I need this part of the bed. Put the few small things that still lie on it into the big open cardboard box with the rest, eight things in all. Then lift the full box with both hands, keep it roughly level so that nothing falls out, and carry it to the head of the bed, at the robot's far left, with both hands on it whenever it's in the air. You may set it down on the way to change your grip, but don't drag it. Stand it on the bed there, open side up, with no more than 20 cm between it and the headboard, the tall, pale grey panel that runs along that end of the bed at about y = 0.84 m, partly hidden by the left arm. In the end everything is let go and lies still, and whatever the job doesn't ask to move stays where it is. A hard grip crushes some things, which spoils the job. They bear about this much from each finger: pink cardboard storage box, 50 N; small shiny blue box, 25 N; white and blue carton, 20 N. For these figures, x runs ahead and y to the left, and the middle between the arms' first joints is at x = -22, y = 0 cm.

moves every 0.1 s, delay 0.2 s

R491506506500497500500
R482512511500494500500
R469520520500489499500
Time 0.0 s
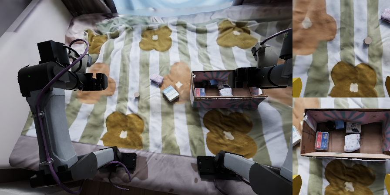C565 R582618320498589546600502499093 L436616325502587549600499496093

R462523527501487499500
R455527535503484499500
R451531540504483498500
R448532544504482498495
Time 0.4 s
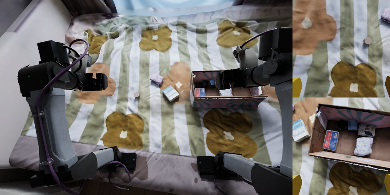C565 R571624324492590543599503514093 L436616325502587549600499496093

R446532546505482498495
R445531547506482499495
R445532545506481499500
R444532545506479498500
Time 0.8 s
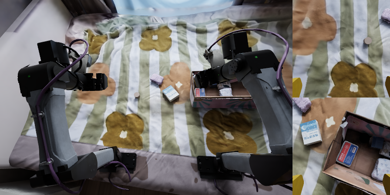C565 R554636336484590540594502534088 L436616325502587549600499496093

R442531545506478498500
R440529546506477499500
R438522548508476500500
R437519548509476502495
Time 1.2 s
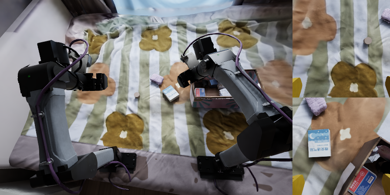C565 R537652347479592534585500552087 L436616325502587549600499496093

R435520546507475503495
R436521541506475503500
R438523538505475503500
R446523529503478503500
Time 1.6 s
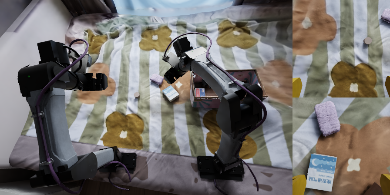C565 R520662362474591532572497569082 L436616325502587549600499496093

R453522523502480502500
R467522512500485502500
R478522503499489501500
R487515497498492502500
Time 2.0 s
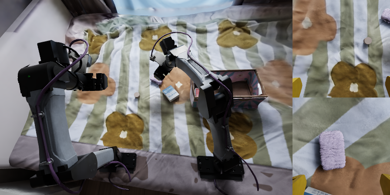C565 R505671374468590530558493581082 L436616325502587549600499496093

R489507498499494502500
R490503498499495503500
R490502498499496503500
R490503498499496503500
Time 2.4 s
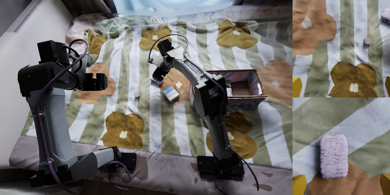C565 R503675375468590528554494584082 L436616325502587549600499496093

R490503498499496503500
R491502499499497502500
R493500500500497502500
R496497501
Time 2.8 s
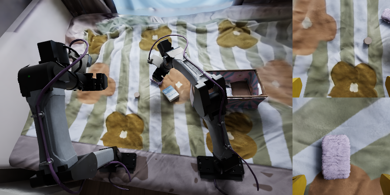C565 R502676374466590526553495585082 L436616325502587549600499496093

R499497500
R500497501
R501497501
R501497501
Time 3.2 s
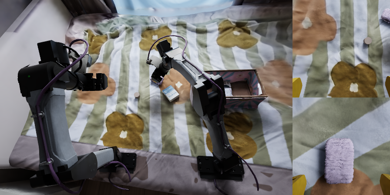C565 R501677374464590525551496586082 L436616325502587549600499496093

R501498500
R501498500
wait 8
R499509501500502500500
R497519501
R495530501501503501500
R495540500500503500500
R495540500499503500495
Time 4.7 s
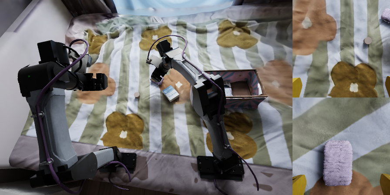C565 R500678375463589527551495586082 L436616325502587549600499496093

R494535503501503501495
R496536503500503500500
R499540500498503499500
R499537499497503498500
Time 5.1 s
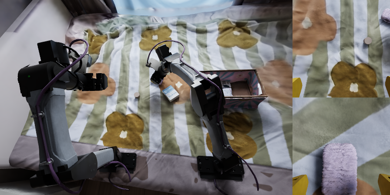C565 R498684375462588528551494586078 L436616325502587549600499496093

R500534498497503498500
R501528497497503498495
R502525496497503498495
R502523495497503498494
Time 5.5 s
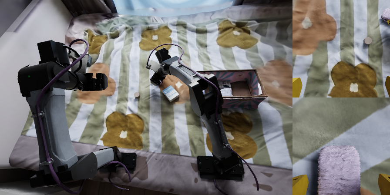C565 R498689376462588529551494586077 L436616325502587549600499496093

R503523495497502498494
R503523495497502498494
R503522495497502498494
R503519495497502498494
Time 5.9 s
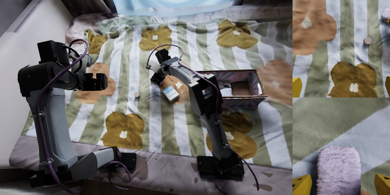C565 R497690376461587529552494586068 L436616325502587549600499496093

R502514497498502498494
R502506499499501498494
R501500501500501499494
R501498502501501500494
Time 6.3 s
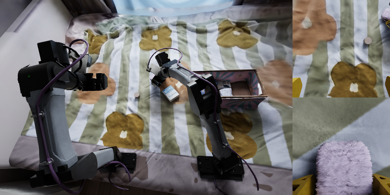C565 R498695374463589527553496585059 L436616325502587549600499496093

R501498502500500500494
R500498501500500500494
R500498501500500500494
R500498501500500500494
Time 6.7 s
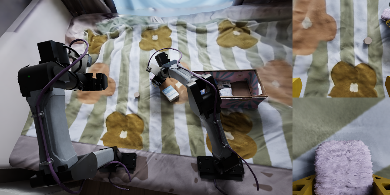C565 R498695375464589527553496585051 L436616325502587549600499496093

R500498501500500500494
R500498501500500500494
R500498501500500500494
R500498501500500500495
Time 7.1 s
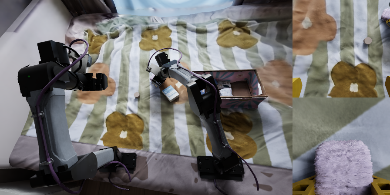C565 R498695375464589527553496585045 L436616325502587549600499496093

R500498501500500500495
R500498500500500500507
hold
hold
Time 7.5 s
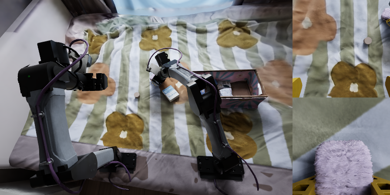C565 R498695375463589528553495585045 L436616325502587549600499496093

hold
hold
R500488500
R500476500
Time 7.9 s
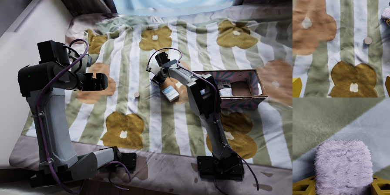C565 R498695375464589527553496585045 L436616325502587549600499496093

R500457501502500501500
R500441501504500502500
R501423500505501503500
R500403500507502504500
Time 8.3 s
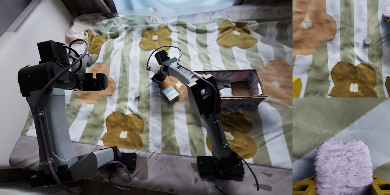C565 R498692375464590526553496585045 L436616325502587549600499496093

R506388499507511504500
R513384495506519504500
R536407481502526503500
R555432469499529502500
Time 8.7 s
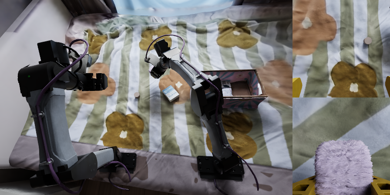C565 R498672377464588531557494582045 L436616325502587549600499496093

R572461461496531500500
R580477465497532500500
R584486472498534500500
R582487475499533500500
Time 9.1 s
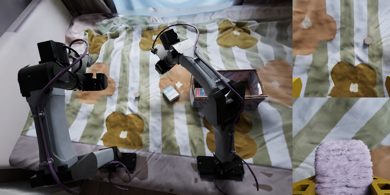C565 R511653366472589537576497565045 L436616325502587549600499496093

R578484476500533500500
R576482474501532499500
R576484471498531498500
R576488467495530497500
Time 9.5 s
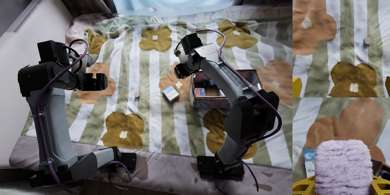C565 R536653356487592537593499538045 L436616325502587549600499496093

R573495465492529496500
R569501462490527496500
R558514463490520496500
R548525466491513497500
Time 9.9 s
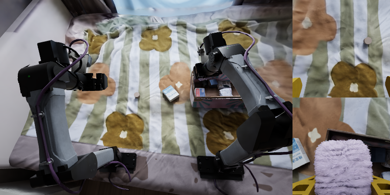C565 R558651349499594534600498508045 L436616325502587549600499496093

R532534473493507497500
R520537483495503498500
R510534495
R506533501501499499500
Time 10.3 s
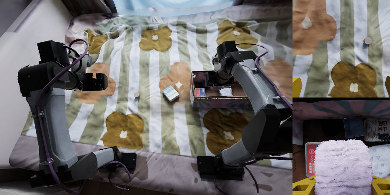C565 R572661339505598520600496493045 L436616325502587549600499496093

R505533503
R505533503
R505530502
R505526501
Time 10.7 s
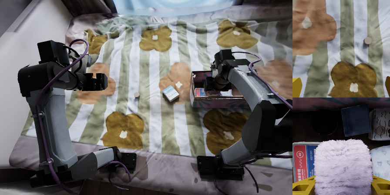C565 R573671338506598518600496493045 L436616325502587549600499496093

R505520502
R505517501
R505513500
R505509499
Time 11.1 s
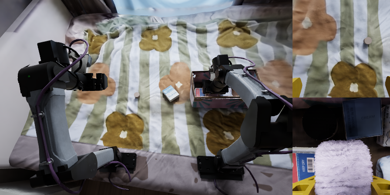C565 R573678339506598518600496493045 L436616325502587549600499496093

R505507498
R505506497
R505506496
R505506496
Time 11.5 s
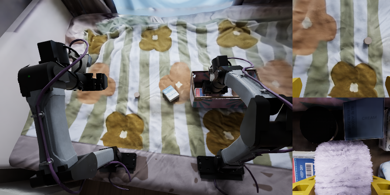C565 R573679340506598519600496493045 L436616325502587549600499496093

R504504496
R502501498
hold
hold
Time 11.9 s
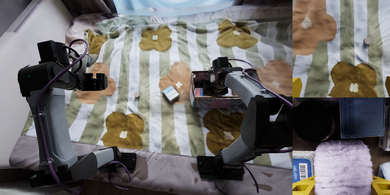C565 R574680339506598519600495493045 L436616325502587549600499496093

hold
R500499498
R500499498
R500499498
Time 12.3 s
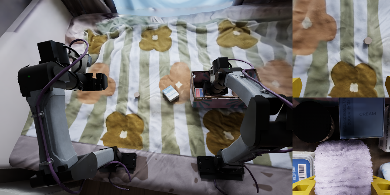C565 R574681339506598519600495494045 L436616325502587549600499496093

R500498498
R500498498
R500498499
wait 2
R500499499499500500521
R500499500500500500521
R500499500500500500513
R497500500
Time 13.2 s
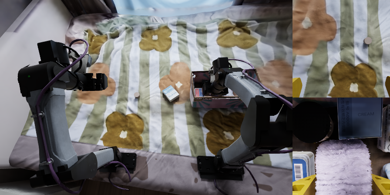C565 R574681339507598520600494493058 L436616325502587549600499496093

R497500500
R497500500
R497488500
R498476500
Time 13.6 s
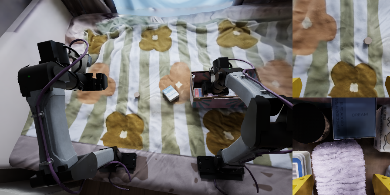C565 R575680339508598520600493493064 L436616325502587549600499496093

R498456500
R498439504
R494423505
R490417502
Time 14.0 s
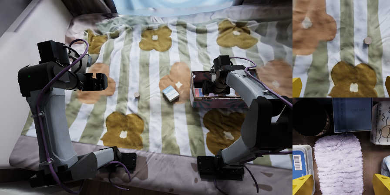C565 R575675338508598518600493493064 L436616325502587549600499496093

R469431498498493501505
R448447496495486501505
R429474495492478501511
R423495498490474501508
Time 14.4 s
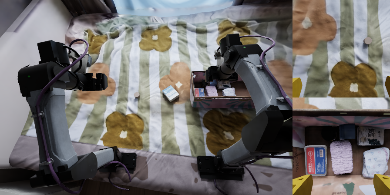C565 R570650343507597525600493498068 L436616325502587549600499496093

R423510501489472501512
R422511505490469501508
R422514508493469501511
R423518508495470502507
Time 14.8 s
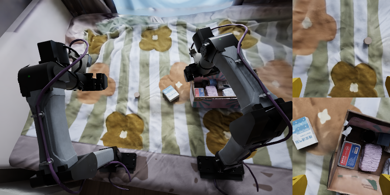C565 R546645344500598520596495526082 L436616325502587549600499496093

R441540504495480501500
R458557504496489501500
R478563505498496501500
R486564510
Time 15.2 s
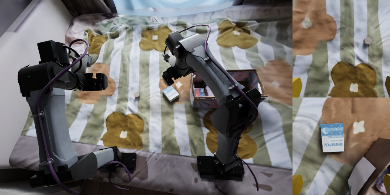C565 R524651345495599513585497552091 L436616325502587549600499496093

R488553514503499503500
R488542516505500504500
R488527517505500504500
R489518514504500503500
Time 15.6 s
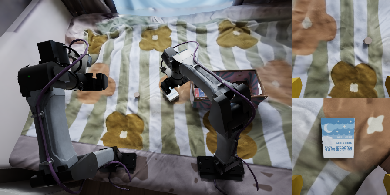C565 R522668342497600509584498554091 L436616325502587549600499496093

R491512512502500503500
R493512508
R494512506
R493512505
